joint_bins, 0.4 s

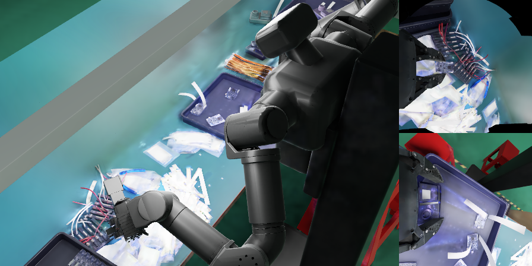R joints -10 -90 46 -120 2 -10 57, 218 -284 -3, -22 31 -92, 82 57 0, 104. L joints 35 32 36 -131 -6 60 -62, 284 453 21, 46 -20 -87, -41 -91 0, 40. Camera -427 951 1253, 45 -55 -70, -77 -64 0

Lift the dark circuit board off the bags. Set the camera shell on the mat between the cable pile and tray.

126 123 126 123 122 129 130 205 128 130 131 124 128 133 124 64
